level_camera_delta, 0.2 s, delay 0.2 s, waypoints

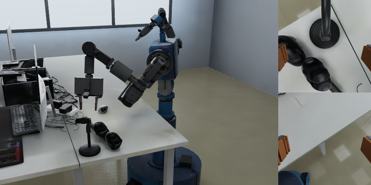R -12 438 2534, -69 70 15, 24 3 97, 68. L -253 578 1361, -4 97 -25, -99 0 14, 68. Base. Head 24 41. Camera 818, 0 34 94, 100 0 0

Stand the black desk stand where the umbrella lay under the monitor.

R500500500 L498523492499500502500 B500500500 E500500
